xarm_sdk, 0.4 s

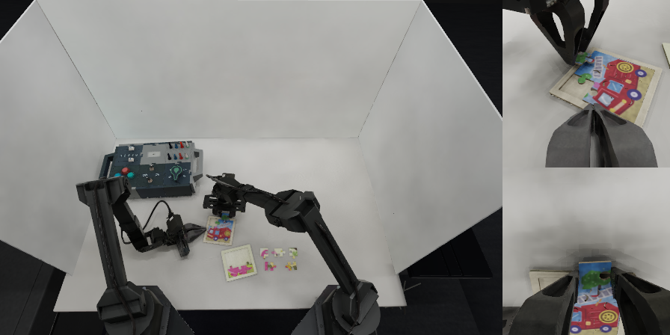R 350 70 21, -2 3 -100, -11 -99 -3, 27. L 297 151 13, 36 -86 -37, -92 -39 0, 0. Camera -109 -4 1018, 56 -2 -83, -2 -100 2
right.set_servo_cartesian([350.4, 70.1, 21.0, -178.2, 1.3, -6.0])
right.set_gripper_position(341)
left.set_servo_cartesian([297.4, 150.5, 13.2, -179.8, -68.3, -67.3])
left.set_gripper_position(0)

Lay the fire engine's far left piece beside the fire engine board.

right.set_servo_cartesian([371.9, 21.2, 30.7, -179.0, 0.7, -2.2])
right.set_gripper_position(251)
left.set_servo_cartesian([292.8, 150.3, 1.7, -181.4, -65.9, -65.8])
